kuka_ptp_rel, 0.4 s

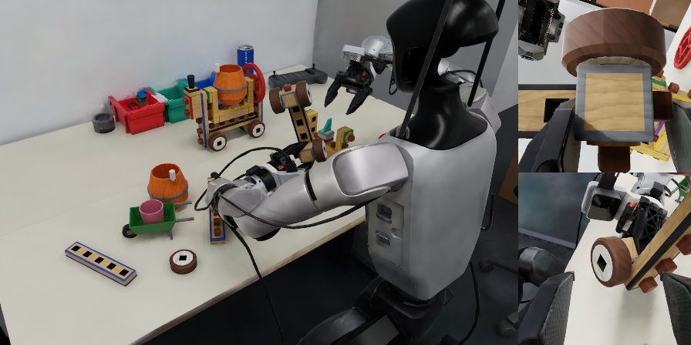R joints -67 -63 34 1 50 24 84, 254 -56 220, -26 86 -44, 96 30 2, 49. L joints -48 43 -45 38 49 -80 35, 256 23 129, 1 -99 17, -27 -17 -95, 42. Camera -325 574 625, 67 -49 -57, -59 -81 0

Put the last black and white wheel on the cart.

R: PTP_REL {A1 0.75, A2 -3.82, A3 2.47, A4 -2.63, A5 -0.70, A6 -10.19, A7 2.62}
R: GRIP(46.4)
L: PTP_REL {A1 -6.37, A2 -2.64, A3 0.78, A4 -10.19, A5 19.71, A6 3.52, A7 5.35}
L: GRIP(0.0)
